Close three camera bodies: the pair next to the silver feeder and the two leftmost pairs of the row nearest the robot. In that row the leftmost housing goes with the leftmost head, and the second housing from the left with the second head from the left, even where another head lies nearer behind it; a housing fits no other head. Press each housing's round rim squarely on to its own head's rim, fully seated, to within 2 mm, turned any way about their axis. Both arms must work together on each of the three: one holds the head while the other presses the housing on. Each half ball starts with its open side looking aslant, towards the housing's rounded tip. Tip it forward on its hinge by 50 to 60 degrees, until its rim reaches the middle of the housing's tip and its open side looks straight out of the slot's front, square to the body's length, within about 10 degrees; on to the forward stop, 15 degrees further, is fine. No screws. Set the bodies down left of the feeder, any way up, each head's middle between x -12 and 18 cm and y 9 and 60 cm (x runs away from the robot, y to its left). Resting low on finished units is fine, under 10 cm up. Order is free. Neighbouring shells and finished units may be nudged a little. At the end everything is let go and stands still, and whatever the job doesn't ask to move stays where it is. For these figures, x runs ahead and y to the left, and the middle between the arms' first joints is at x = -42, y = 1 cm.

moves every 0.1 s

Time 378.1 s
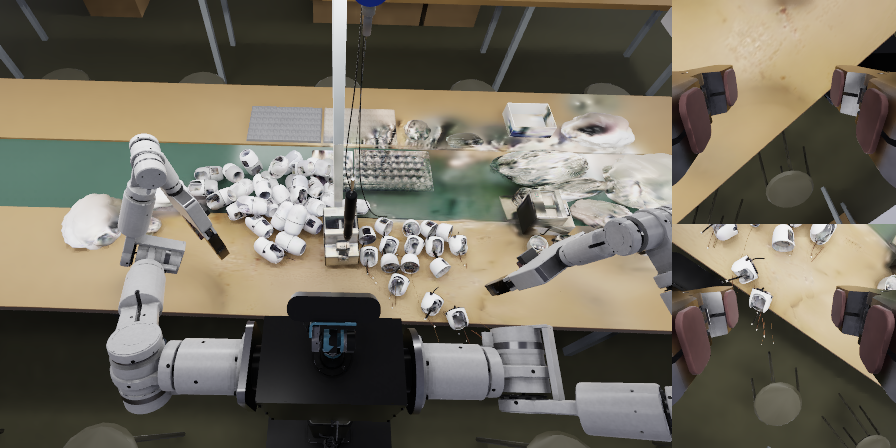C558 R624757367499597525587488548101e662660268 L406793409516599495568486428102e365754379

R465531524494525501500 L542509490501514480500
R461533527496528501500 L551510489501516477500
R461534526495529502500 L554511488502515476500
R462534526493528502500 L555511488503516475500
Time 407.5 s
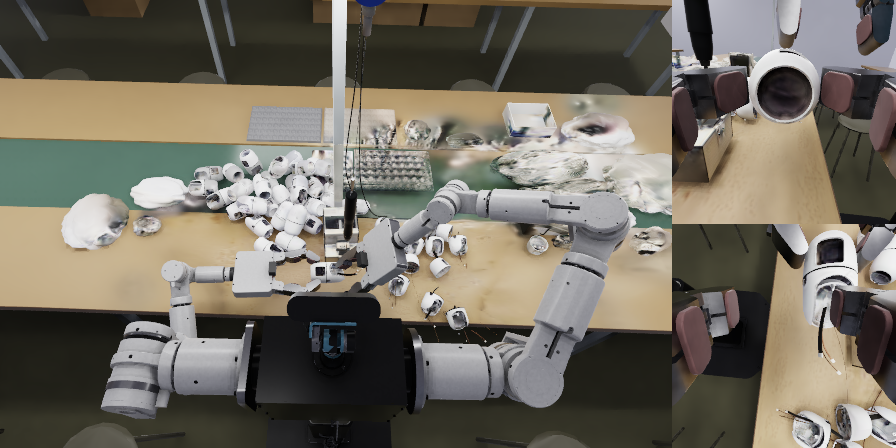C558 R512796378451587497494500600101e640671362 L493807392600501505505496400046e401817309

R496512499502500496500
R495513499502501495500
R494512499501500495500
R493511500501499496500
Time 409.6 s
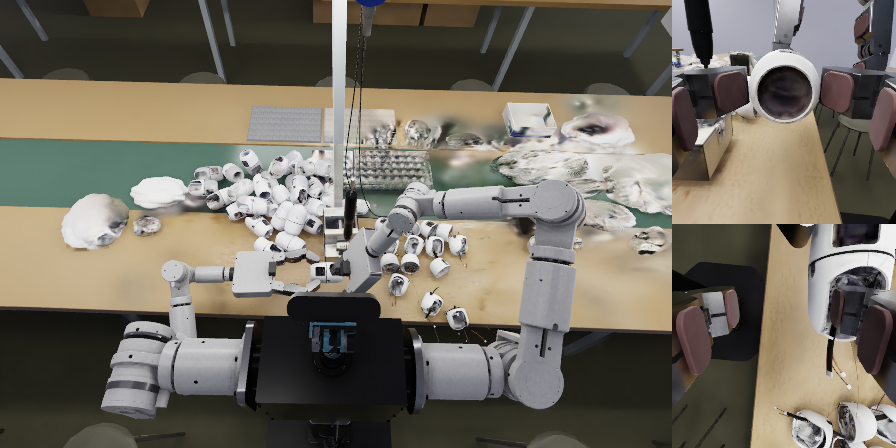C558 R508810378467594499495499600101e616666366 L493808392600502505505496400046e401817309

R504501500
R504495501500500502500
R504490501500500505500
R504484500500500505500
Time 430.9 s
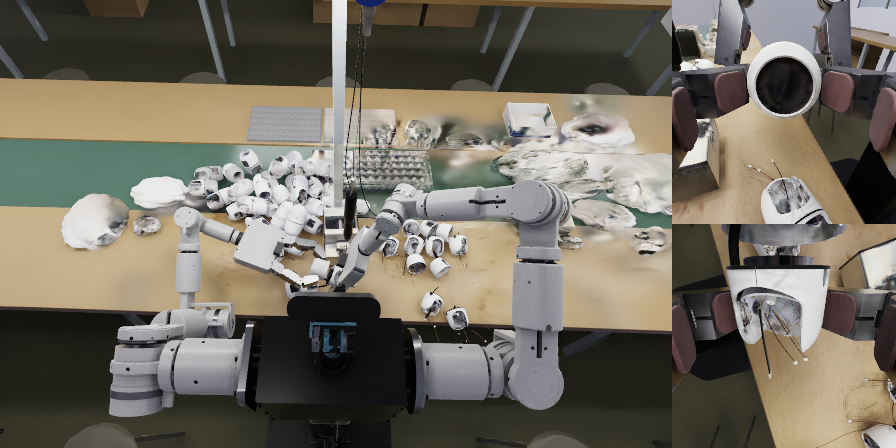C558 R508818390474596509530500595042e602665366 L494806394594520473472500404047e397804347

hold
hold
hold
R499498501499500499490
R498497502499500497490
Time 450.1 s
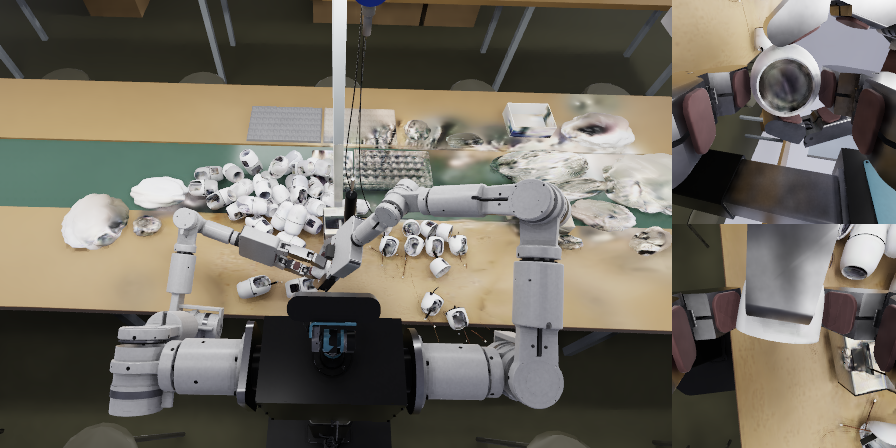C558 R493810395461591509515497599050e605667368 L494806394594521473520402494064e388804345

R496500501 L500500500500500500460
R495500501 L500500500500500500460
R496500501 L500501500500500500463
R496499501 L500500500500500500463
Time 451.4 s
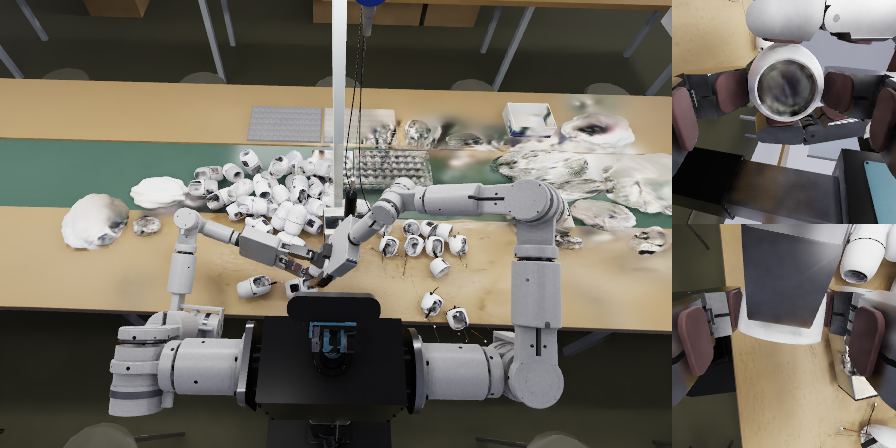C558 R492810395461592508516497599090e603667368 L494806394594521473520402495049e388804345

hold
hold
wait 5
R505501498
R509502497
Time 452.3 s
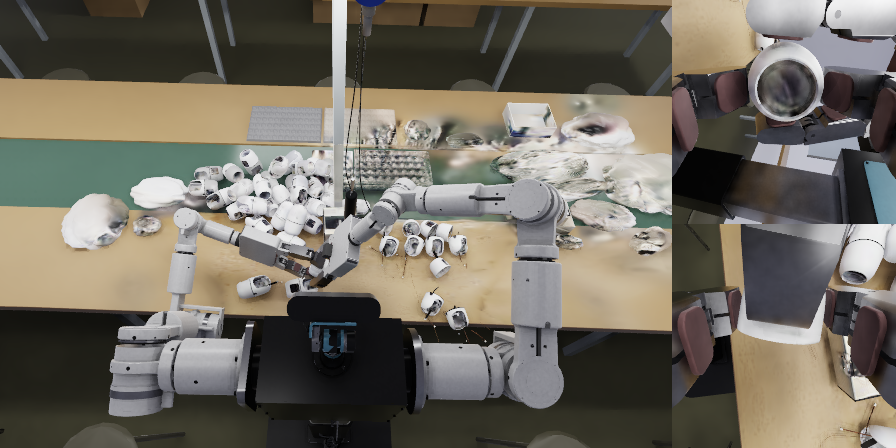C558 R492810395461592509515497599091e605667368 L494806394594521473520402495049e388804345

R521505494499501500500
R532507492499502500500
R542507491498509499500
R547507490497515498500
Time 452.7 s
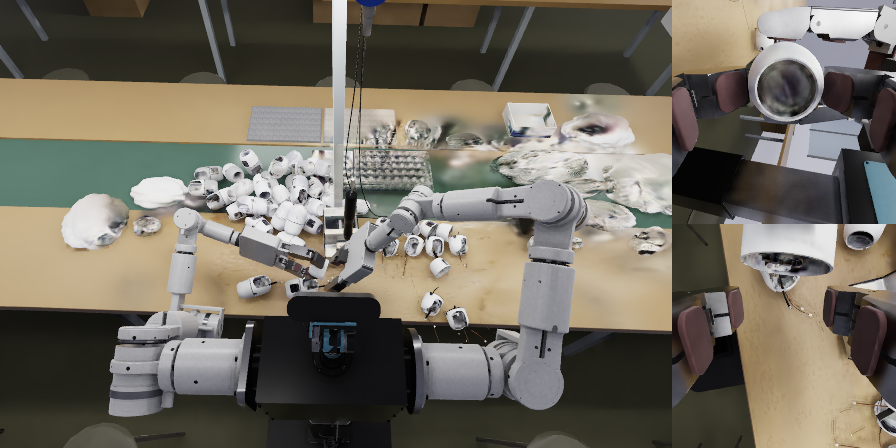C558 R506813391462592510524500597091e612663364 L494806394594521473520402495049e388804345

R551506491495523498500 L500500500507502498490
R555506492493530497500 L500500500514503496490
R557506492492533496500 L500500500523505493490
R557505493491533495500 L500500500531507491490
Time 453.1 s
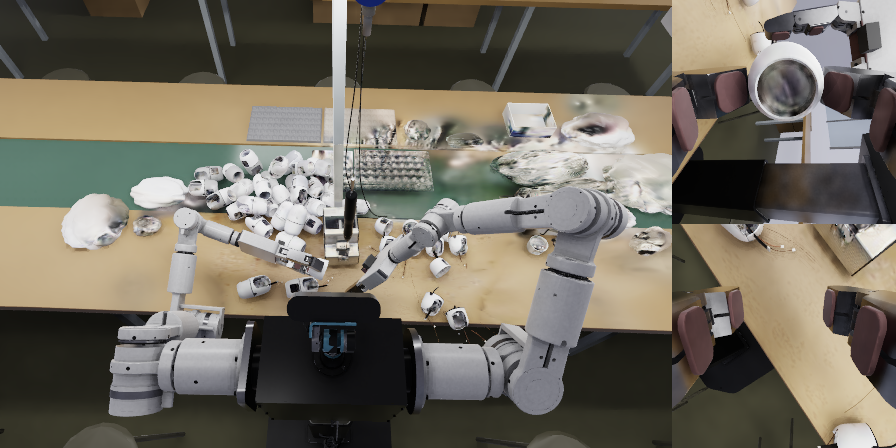C558 R529816387472595514564507576091e614653352 L494807393594520472511406467049e388804346

R557505493490533494500 L500500500531507491490
R556506493490534494500 L500500500531506491490
R556506493490534494500 L501500500532506491490
R556506493491534494500e502494488 L500500499532507491490
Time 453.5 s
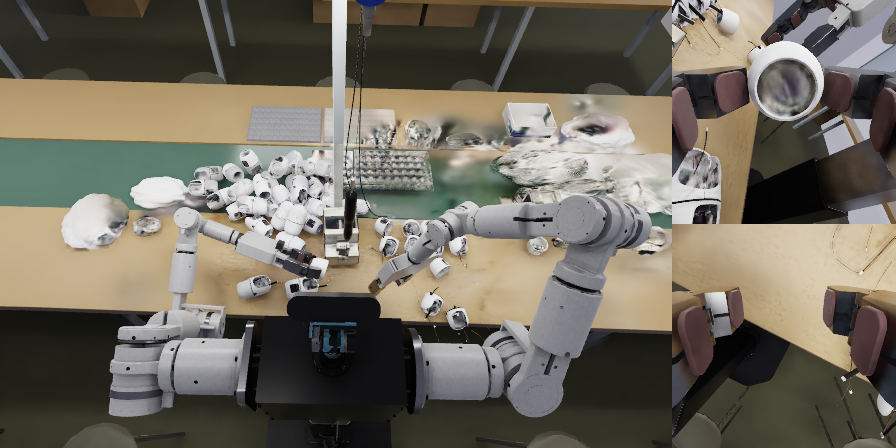C558 R553818384487599510594510533091e613648344 L494807393594520473493433426049e389804346

R556506493492534494500e505495490 L500500499532507491490
R556505492492534495500 L500500500531507491490
R555505492493533496500 L500500500531507491490
R554506493494533496500 L501500500532507490490
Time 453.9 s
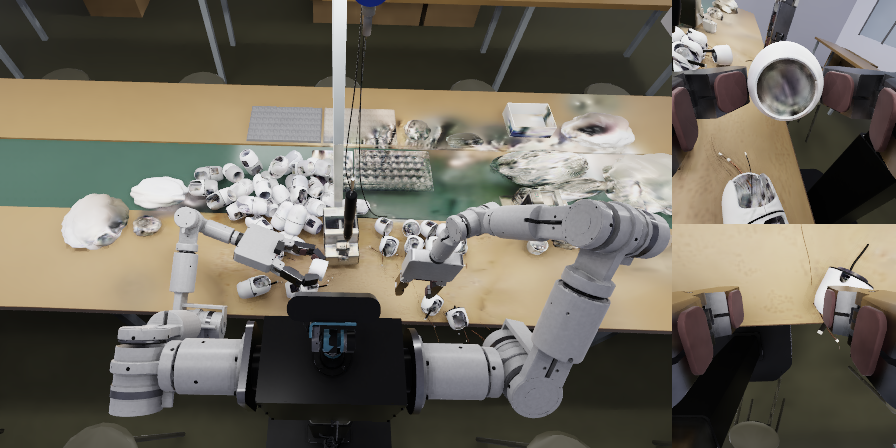C558 R576821380497600503598504482091e616646340 L494807393594520472477478405049e390804346

R549506494495530496500 L501500500525505492490
R544505494496527497500 L500500500517503495490
R531503495497519498500 L500500500509502498490
R520502497498511499500
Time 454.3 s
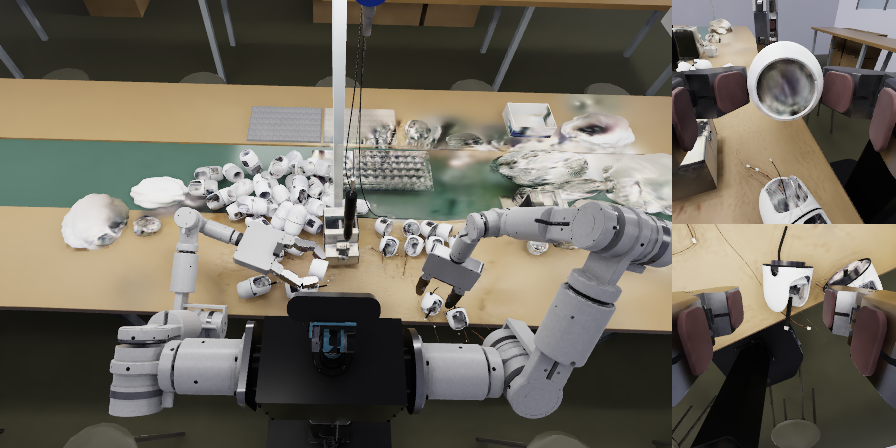C558 R592823377501600497587498450091e618646339 L494807393594519472472500404049e391804346

R509501499499505499500
R502500500
Re506501500
Re508501500
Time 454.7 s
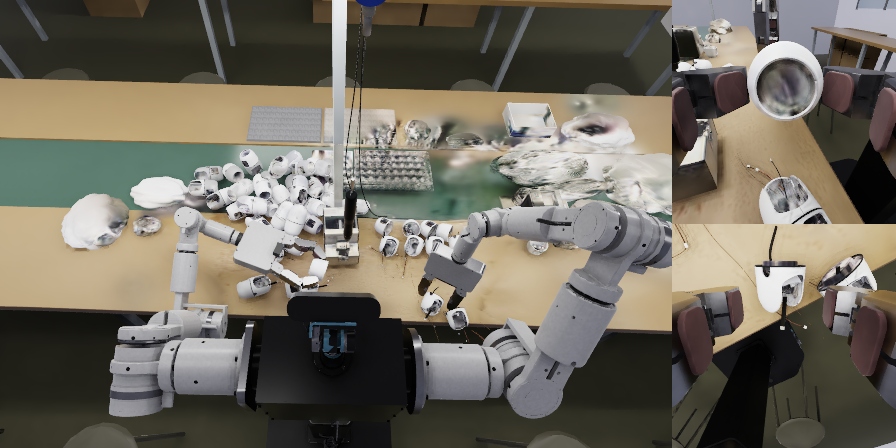C558 R593823376501600496585497448091e619646339 L494807393594520472472500404049e391804346

hold
hold
hold
hold
R498505502501500500510
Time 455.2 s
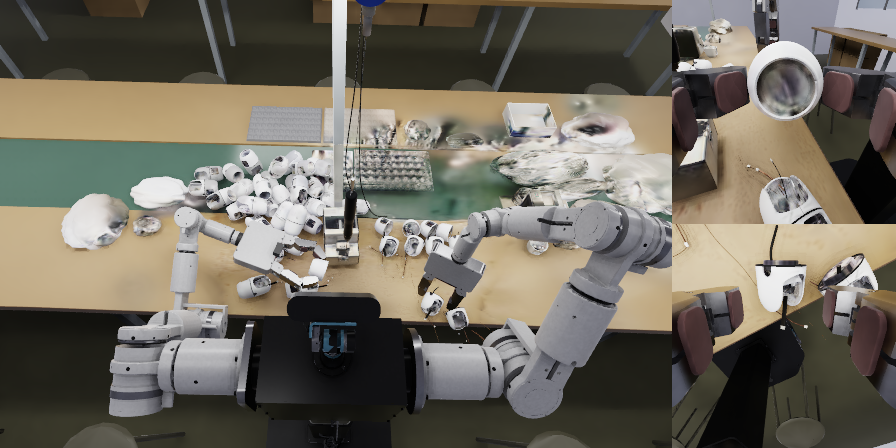C558 R593823377501600497585497448094e619647340 L494807393594520472472500404049e391804346

R496509505502499501510
R493517507
R491523509502499500500
R493523506
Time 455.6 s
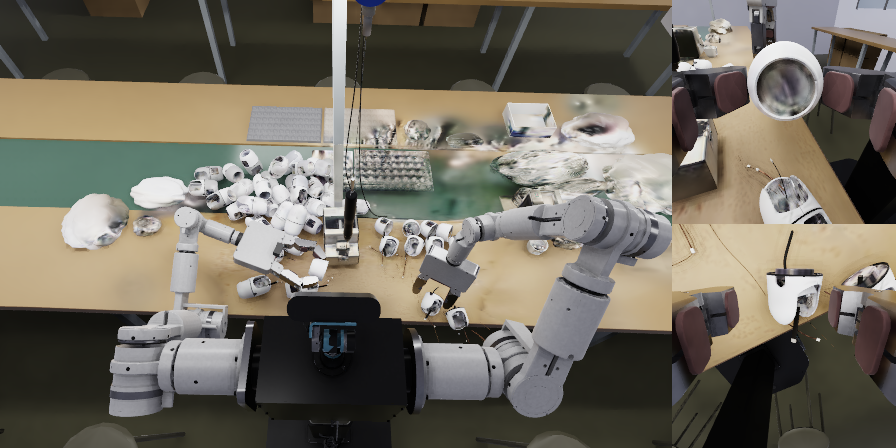C558 R591830381500600500586500449101e617650346 L494807393594520472472500404049e391804346

R496521501e500513520
R498515499e504511515
R499509499
R500504500
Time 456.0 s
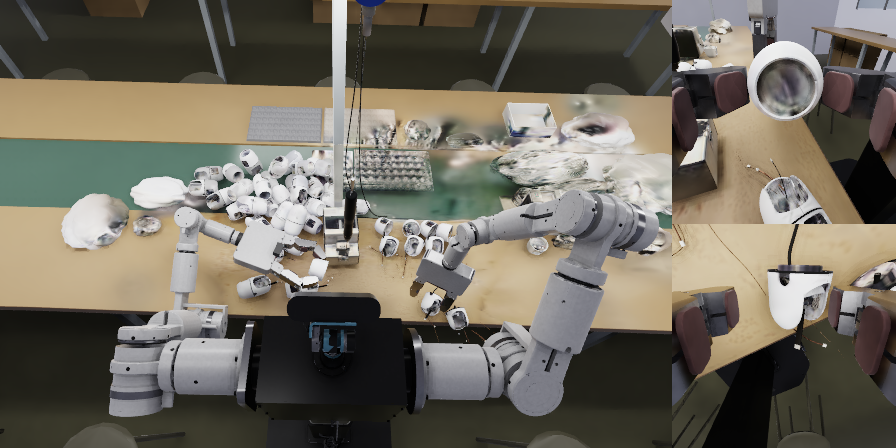C558 R590836380501600499586499449101e617653351 L494807393594520472472500404049e391804346

hold
hold
hold
R500504501
R501509502
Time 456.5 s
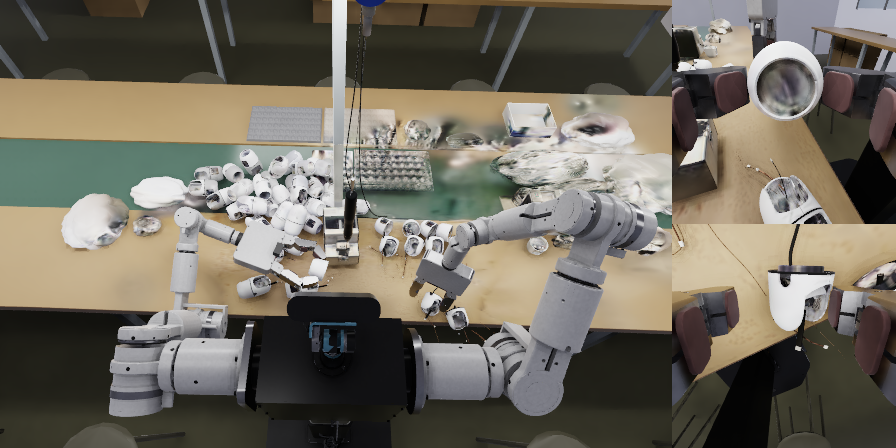C558 R590837380500600499586499449101e617654352 L494807393594520472472500404049e391804346

R501510501
R500509500
R498507501
R496505502e502506506
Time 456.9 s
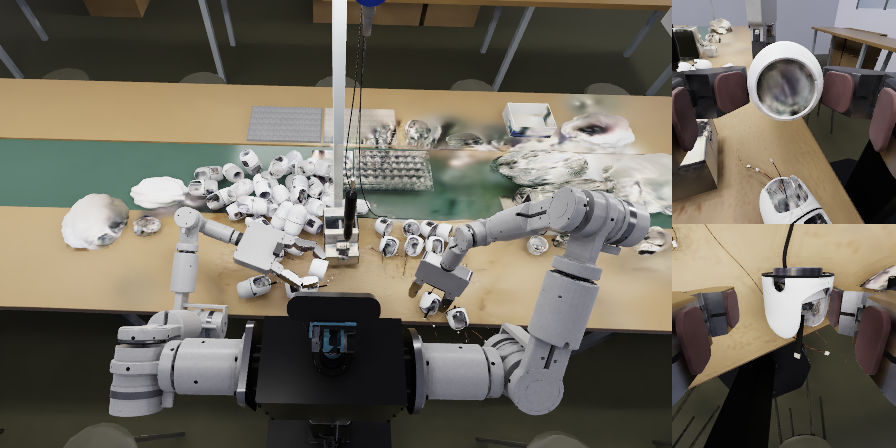C558 R589840381501600500586499449101e616657355 L494807393594520472472500404049e391804346

R493504504e501505506
R490503505
R491504504
R492505504
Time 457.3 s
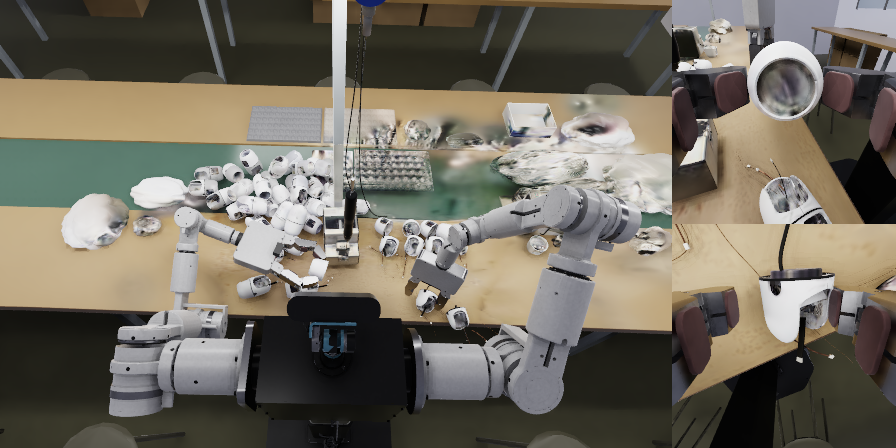C558 R586842383501600500586499449101e615659358 L494807393594520472472500404049e391804346

R495507502
R497510501
R499510500
R500509500
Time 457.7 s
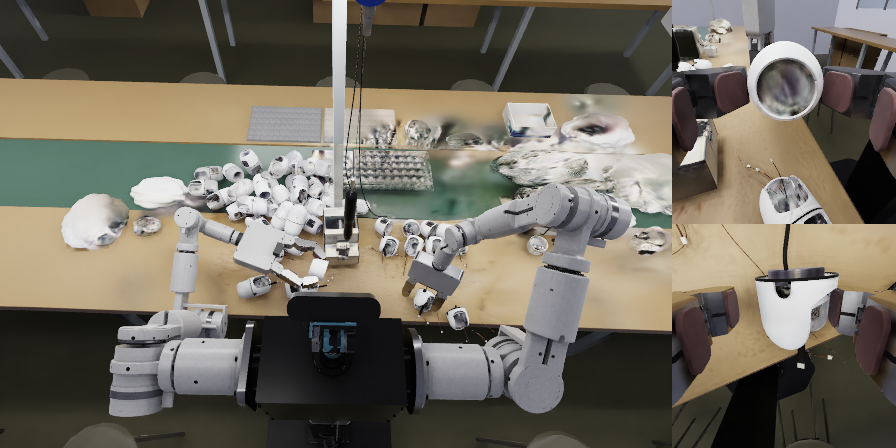C558 R585845384500600499586499449101e614661361 L494807393594520472472500404049e391804346

R500505500
Re505502502
Re505501500
hold
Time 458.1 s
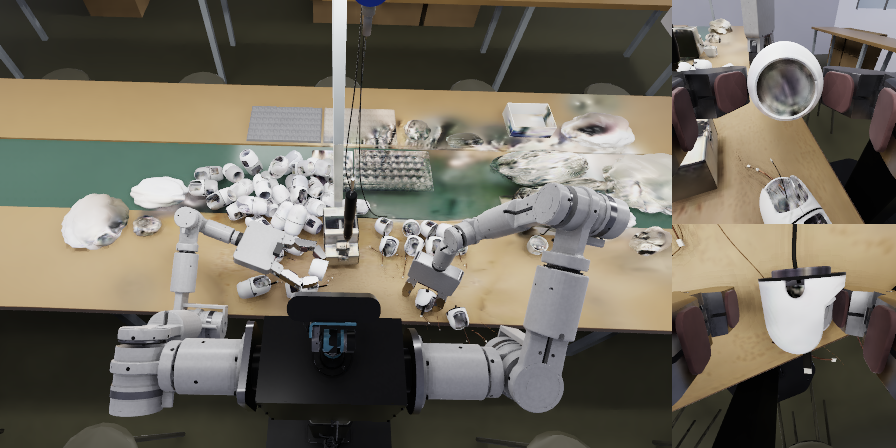C558 R585846384501600500586499449101e614662362 L494807393594520472472500404049e391804346

hold
hold
hold
hold
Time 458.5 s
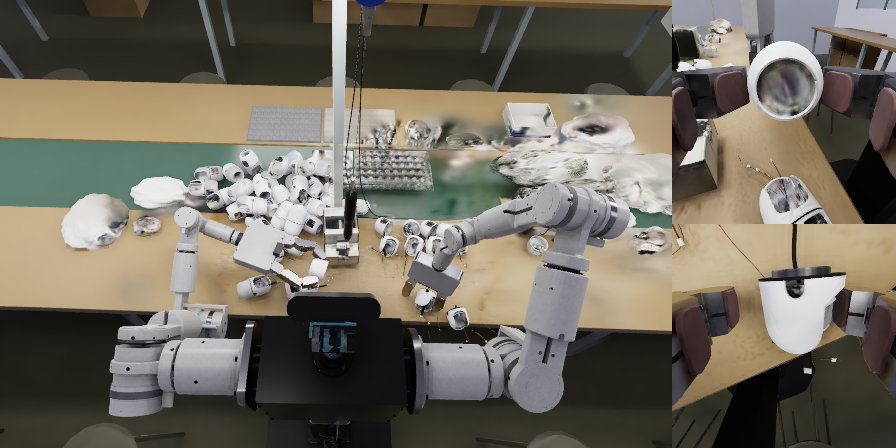C558 R585846384501600500586499449101e614662362 L494807393594520472472500404049e391804346

R500500499500499500460
R500500499500499500460
R500500500500500500460
R500500500500500500460
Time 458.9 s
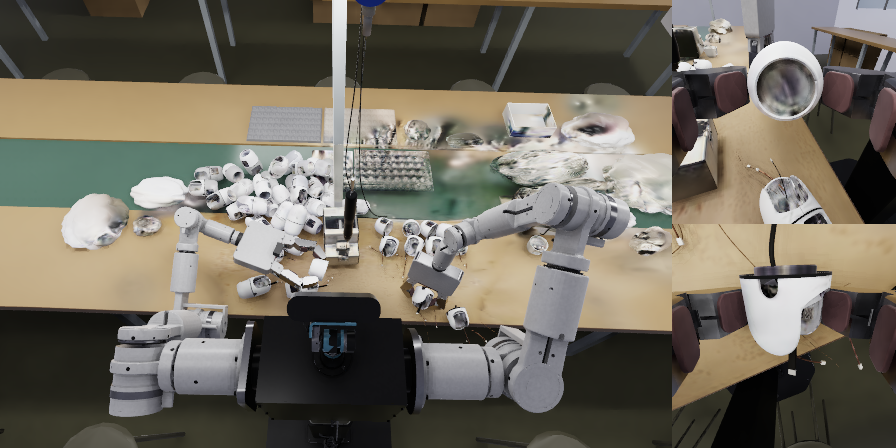C558 R585846384501600500586499449049e614662362 L494807393594520472472500404049e391804346

R500500500500500500460
R500500500500500500463
R500500500500500500463
R500500500500500500463
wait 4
R500498500
R500497500
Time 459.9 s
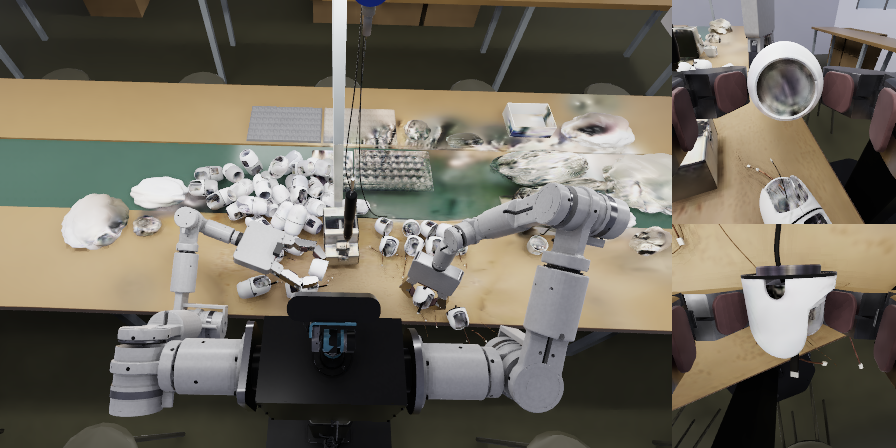C558 R585846384501600500586499449045e614662361 L494807393594520472472500404049e391804346

R500493500
R500488500
R498479501501498500490
R497472501501497501490
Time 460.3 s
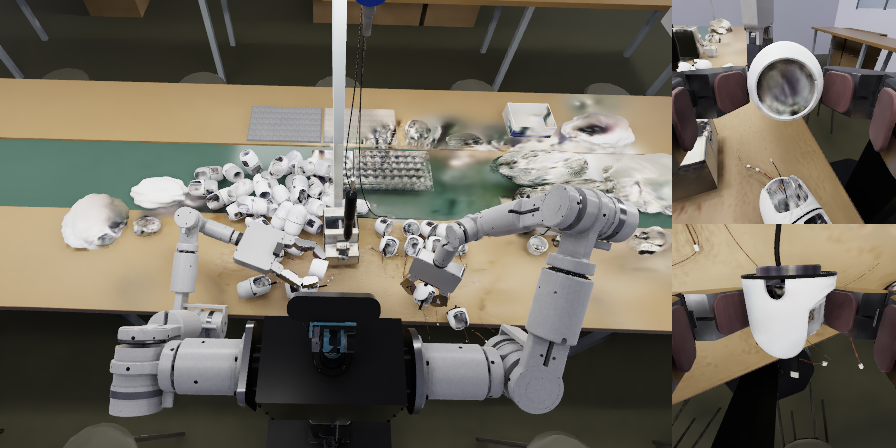C558 R585839385501600500587500451045e616658357 L494807393594520472472500404049e391804346

R491467501502490501490e515483478
R486465501503484501490
R476468501504476502490
R470470501505469502490
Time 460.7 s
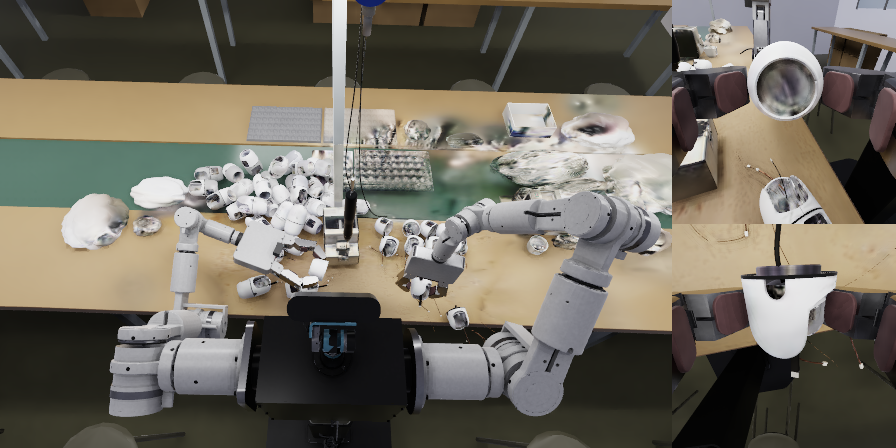C558 R577826385498600504598503479045e621652349 L494807393594520472472500404049e391804346

R464477501505467502490
R460483501505467502490
R453489499505466503490
R447494499504466503490
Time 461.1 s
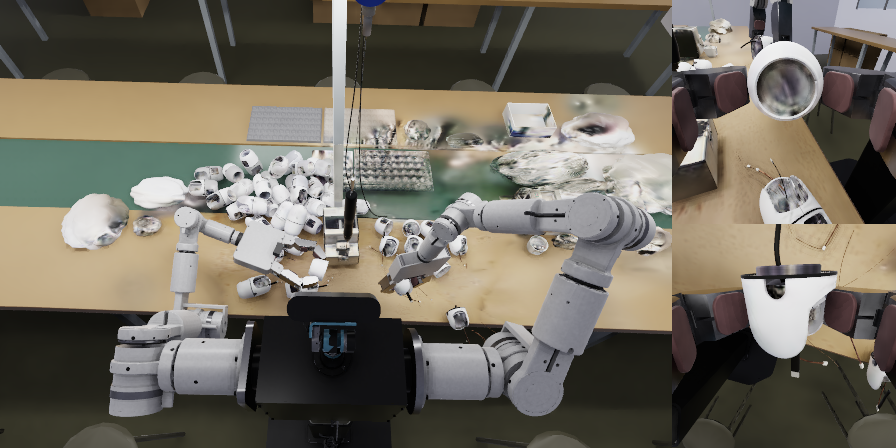C558 R560819384491599509595506529045e621652349 L494807393594520472472500404049e391804346

R446497499504466502490
R446498499505467502490
R445498498505466502490
R444498498505465502490
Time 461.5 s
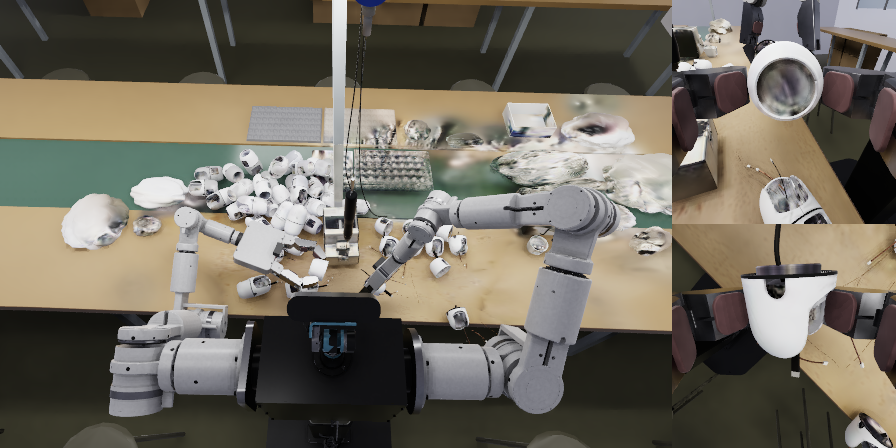C558 R536818384484598510568504573045e615657357 L494807393594520472472500404049e391804346

R446498499504469502490
R450498500503472502490
R455497502502479502490
R458496503502487501490
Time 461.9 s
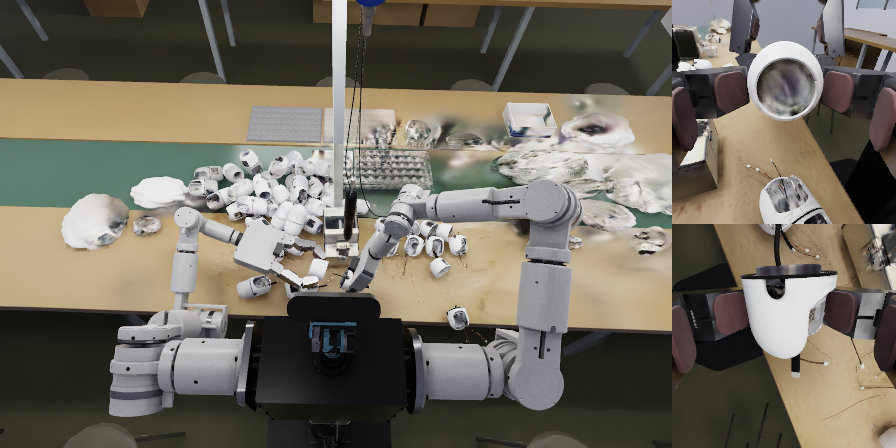C558 R517817386478597507537501593045e608664365 L494807393594520472472500404049e391804346

R467495505501493500490
R474495505
R483497504
R489498502
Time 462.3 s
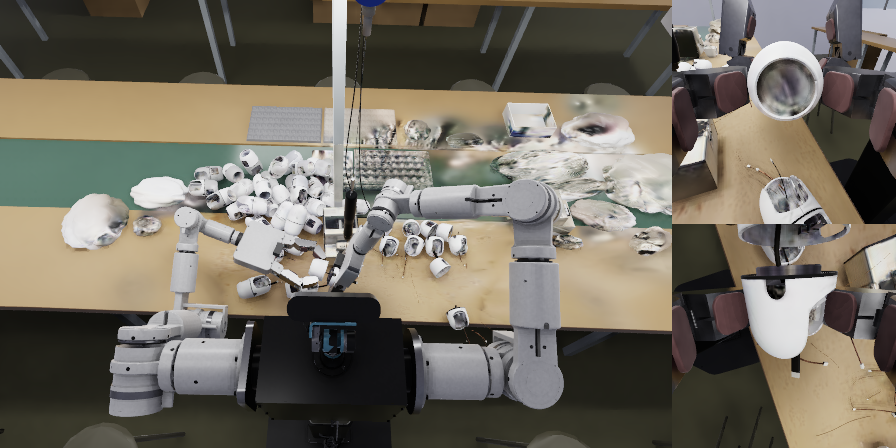C558 R507815388478597507533501594045e601666367 L494807393594520472472500404049e391804346

R495499502
R498500500
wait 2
R499499501
R497497502500501499490
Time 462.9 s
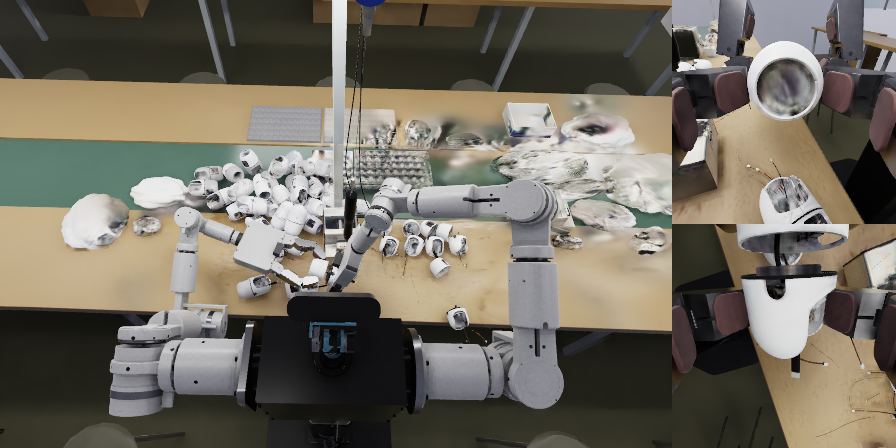C558 R506815388479597507533501594045e599666367 L494807393594520472472500404049e391804346

R496496502499501498490
R495495503
R493496503500500499490
R493498502
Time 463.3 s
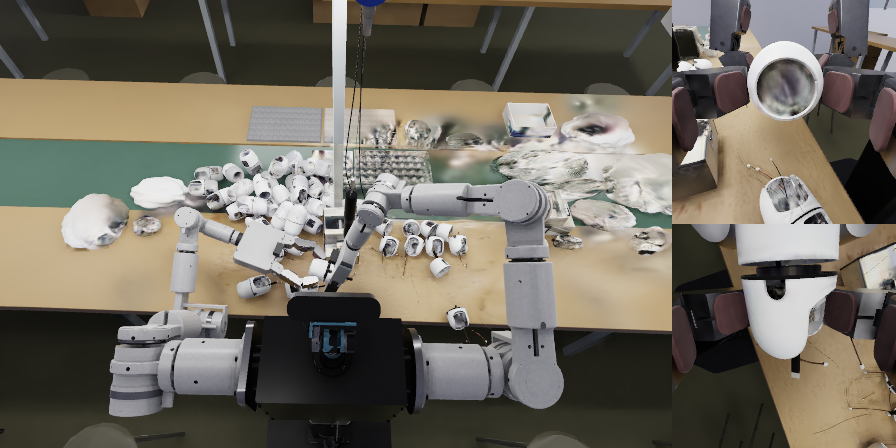C558 R504813389481598506534501594045e596667367 L494807393594520472472500404049e391804346

R493499501
R494499501
R494499501
R493499502
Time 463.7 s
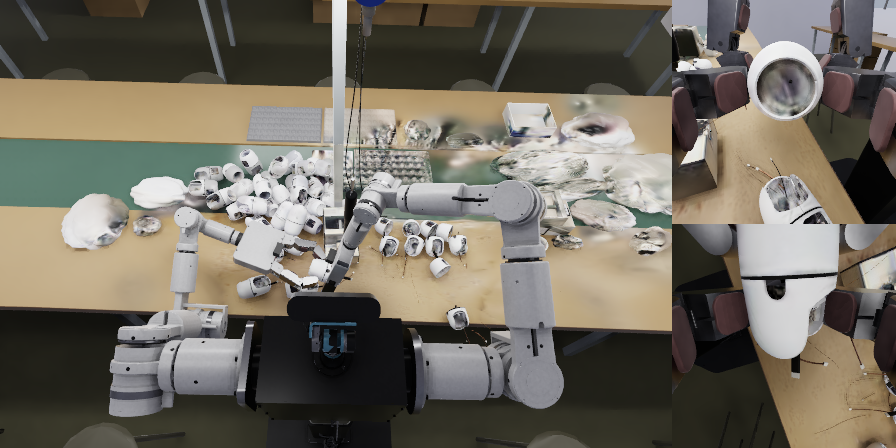C558 R503813390482598506534500594045e594667367 L494807393594520473472500404048e391804346

R494499501
R495499501
R496499501
R498499500
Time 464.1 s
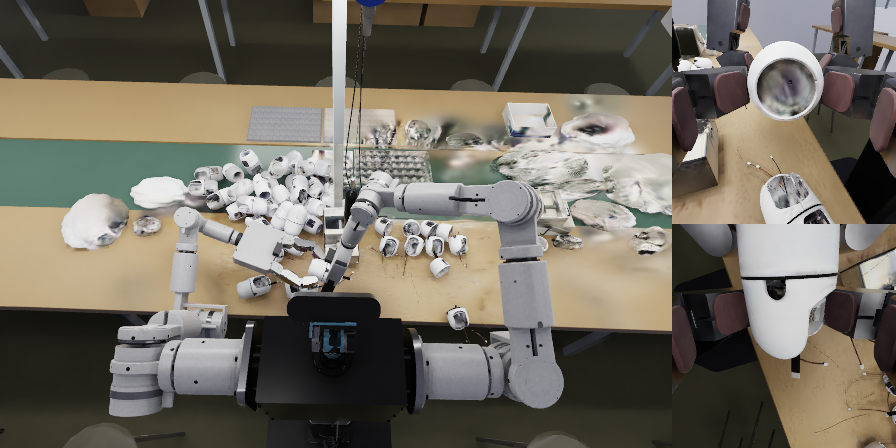C558 R502813390483598506534500594045e593668367 L493807394594520473472500404048e391804346

R498499500
R498499500
R498499500
R498499500
R498499500
R498499500
R498499500
R498499500
R498499500
R498499500
R498499500
R500500499
R503500499
R502500499500500500540
R500500499500500500540
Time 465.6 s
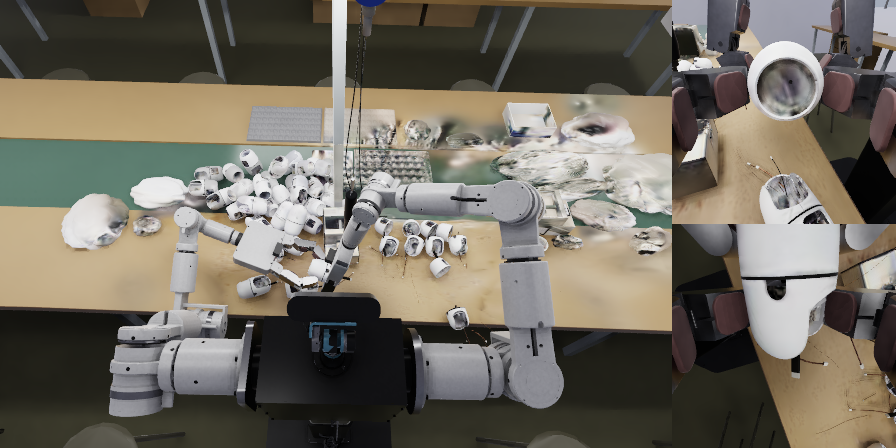C558 R502813390482598506534501594061e594667367 L493807394594520473472500404048e391804346

R499499500500500500540
R500500500500500500524
R500500500500500500522
R500500500500500500508
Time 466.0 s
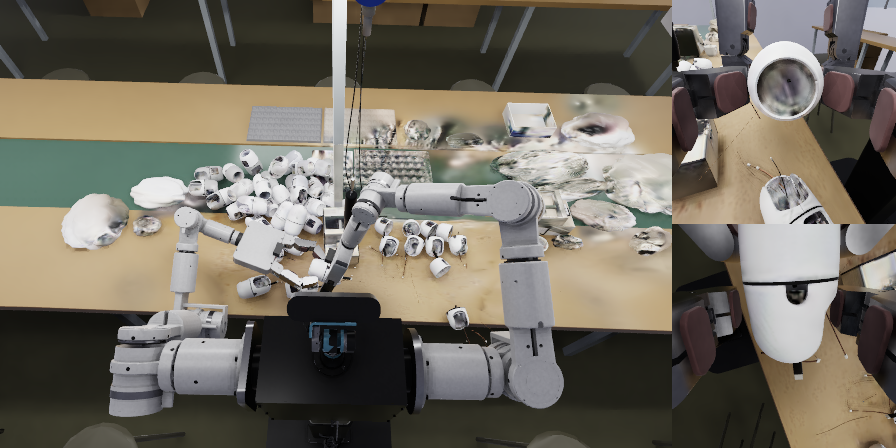C558 R502813390481598506534501594101e593667367 L494807394594520473472500404048e391804346

hold
hold
hold
hold
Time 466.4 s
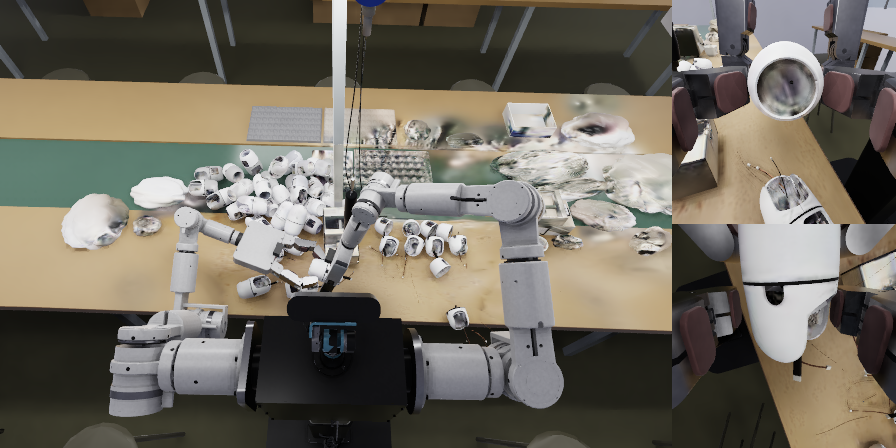C558 R502813390481598506534501594101e594667367 L494807394594520473472500404048e391804346

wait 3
R502495500
R504490499
R510480497498500502500 L500500500498499500490
R516472495496500504500 L501500499496499501490
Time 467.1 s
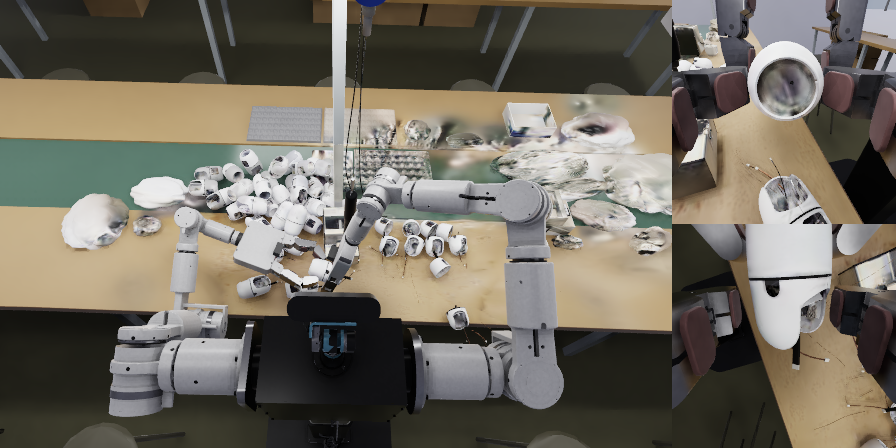C558 R504807389479598504534503594101e601667367 L494807394594520473472498404048e391804346

R521469497491501509500 L503500497492499502490
R524468496486502513500 L504500496488498503490
R525476499481503518500 L505501495485497504490
R523483502478502521500e577552514 L505501494483496504490
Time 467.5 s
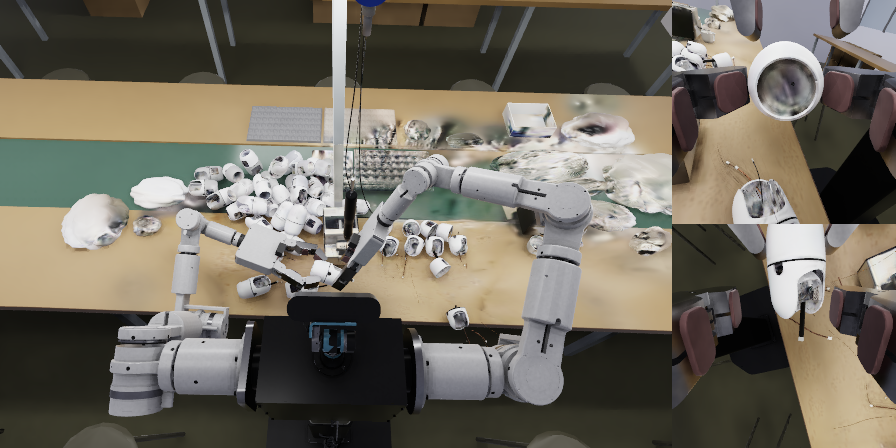C558 R513795386459589483529531590101e629678371 L495807392594519472477478405048e392805345

R523489505475503523500e563561512 L506501493481496504490
R522493508473504523500 L507501493480496505490
R522496508473504523500 L507501493480496505490
R520497507474503523500 L507500493480495504490
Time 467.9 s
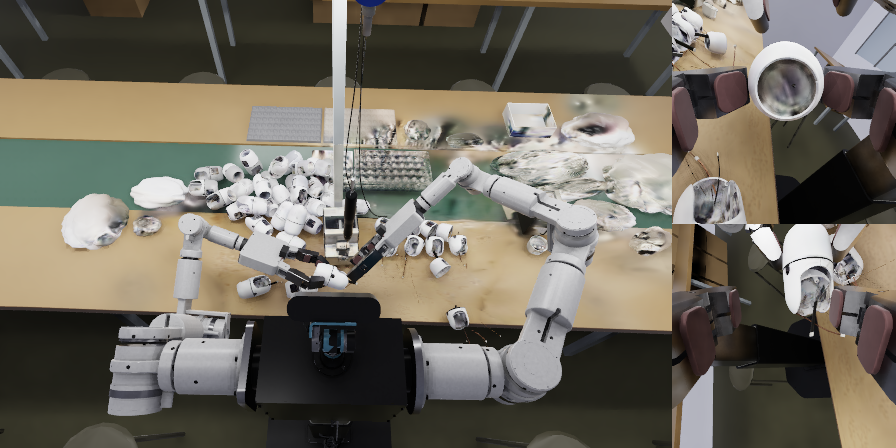C558 R522791388432558456514570571101e648705376 L498807389595518473485450415048e393807342

R516499505478502519500e497552512 L507500493481496504490
R511500502481501515500e485541512 L506501493482497504490
R505503497487499508500 L505501495485497504490
R498506495492498504500 L504500496487497503490
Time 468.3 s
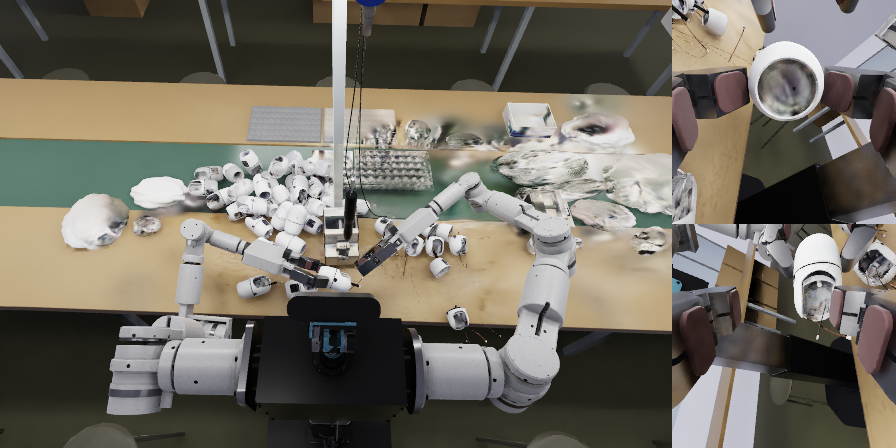C558 R526791388423533445500586552101e644722380 L500808386595517473493430429048e394809338

R494504493497498501500 L503500497491498502490
R492504494500498499500e483491506 L502501498494498502490
R495502495500498499500e483488506 L501500499497499501490
R497502497
